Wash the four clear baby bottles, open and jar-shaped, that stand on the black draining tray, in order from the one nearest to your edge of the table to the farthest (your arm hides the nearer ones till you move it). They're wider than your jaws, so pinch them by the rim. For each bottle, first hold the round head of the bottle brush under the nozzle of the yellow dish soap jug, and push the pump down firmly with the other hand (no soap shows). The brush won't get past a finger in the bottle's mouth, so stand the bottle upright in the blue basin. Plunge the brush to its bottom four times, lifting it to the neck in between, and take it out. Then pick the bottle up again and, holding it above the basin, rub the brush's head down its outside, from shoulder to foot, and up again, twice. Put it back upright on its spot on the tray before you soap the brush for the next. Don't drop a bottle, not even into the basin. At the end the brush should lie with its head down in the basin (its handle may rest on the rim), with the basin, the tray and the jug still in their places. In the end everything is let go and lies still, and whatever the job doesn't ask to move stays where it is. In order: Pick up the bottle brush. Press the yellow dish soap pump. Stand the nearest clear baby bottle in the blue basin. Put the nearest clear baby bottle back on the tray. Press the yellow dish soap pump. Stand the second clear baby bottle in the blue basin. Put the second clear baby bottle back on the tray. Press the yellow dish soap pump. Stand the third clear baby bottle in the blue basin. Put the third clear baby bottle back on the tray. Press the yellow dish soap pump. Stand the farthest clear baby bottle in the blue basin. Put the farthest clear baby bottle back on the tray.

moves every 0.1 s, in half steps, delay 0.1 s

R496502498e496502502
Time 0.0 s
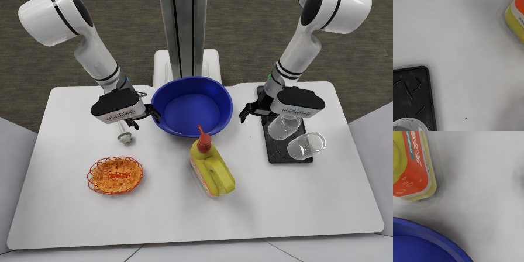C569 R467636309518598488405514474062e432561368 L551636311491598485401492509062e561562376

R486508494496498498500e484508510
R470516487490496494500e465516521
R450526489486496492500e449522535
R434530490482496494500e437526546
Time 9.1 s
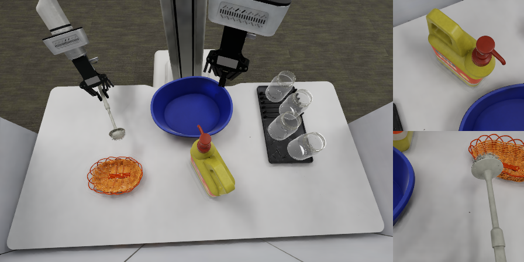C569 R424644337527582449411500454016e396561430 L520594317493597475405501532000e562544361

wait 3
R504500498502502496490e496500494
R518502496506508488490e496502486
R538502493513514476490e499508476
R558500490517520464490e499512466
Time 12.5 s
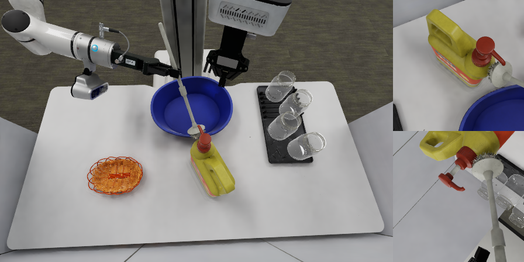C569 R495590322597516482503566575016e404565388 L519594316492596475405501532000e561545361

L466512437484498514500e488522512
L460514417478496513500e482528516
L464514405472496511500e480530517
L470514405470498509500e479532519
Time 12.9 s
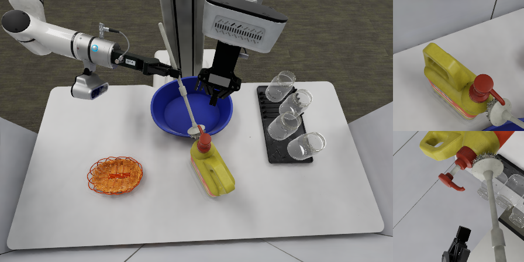C569 R495590322597516482503566575016e404565388 L512596299484590459405498531000e559548363

L482512418474498505500e479530519
L490510436480498503500e482522516
L495508462488500502500e490514510
L498506488e496508506
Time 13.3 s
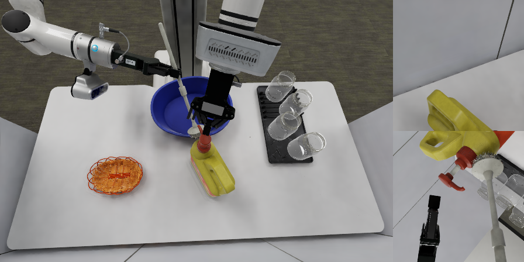C569 R495590322597516482503566575016e404565388 L510597285482582446405500531000e556553366

hold
hold
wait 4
L500510498
L500518494
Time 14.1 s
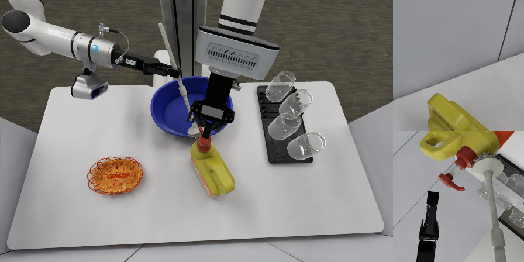C569 R495590322597516482503566575016e404565388 L510598285482582445405500531000e555554366

L500518496
L498516500
L500518500e518496498
L500518500e520494497
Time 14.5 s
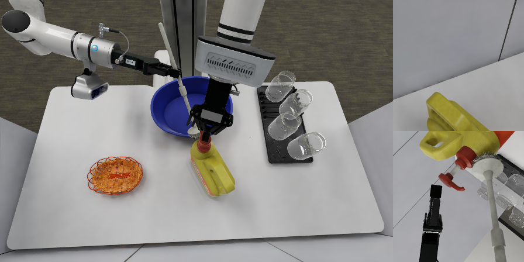C569 R495590322597516482503566575016e404565388 L509602285482582446405500531000e556554367

L506508496
L504508500
L504514504
L506516506
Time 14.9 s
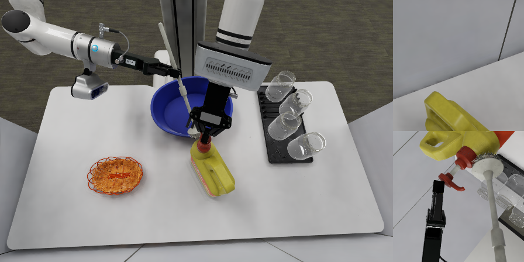C569 R495590322597516482503566575016e404565388 L509603284482581445405500531000e558553367

L506518508e516496498
L506516508e518492494
L506516508
L506518508
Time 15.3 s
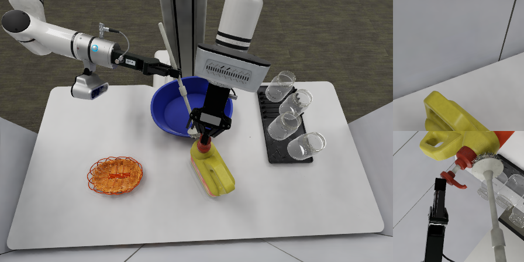C569 R495590322597516482503566575016e404565388 L509604284481581444405500531000e560553367

L506520510
L506520510
L508520510
L508520510e512494496
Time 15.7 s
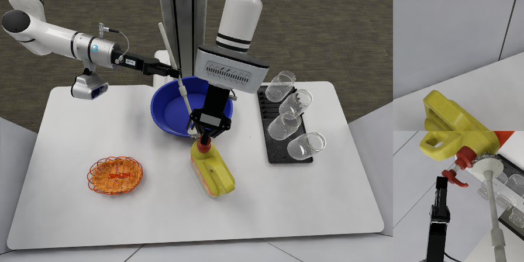C569 R495590322597516482503566575016e404565388 L509605284481581444405500531000e560553367

L508520512e514492496
L508518510
L508518512
L508520512
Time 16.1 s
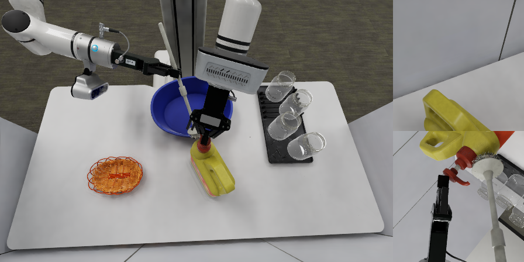C569 R495590322597516482503566575016e404565388 L509606284481580444405500532000e562553367

L508522512
L508522512
L508522512
L508524514
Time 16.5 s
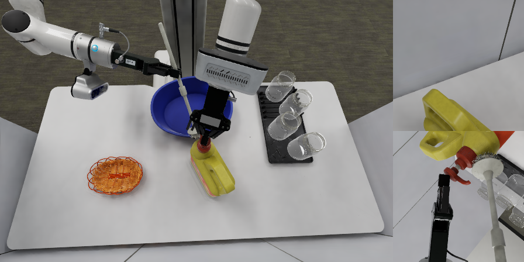C569 R495590322597516482503566575016e404565388 L509606284481580443405500532000e562553367

L508524514e510496498
L508524514506498498500e510494498
L510520514506498498500
L508518514506498498500
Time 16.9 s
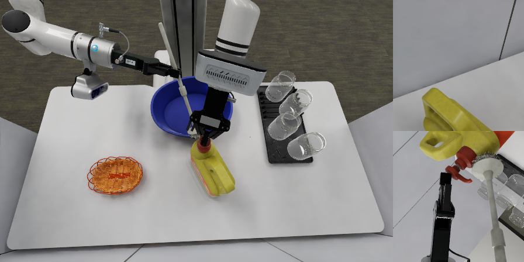C569 R495590322597516482503566575016e404565388 L509607284481580443405500531000e563552367

L508518514506500496500
L508518514506500496500
L508518514506498498500
L510520514506498498500
L510520514506500498500
L508520514506500498500
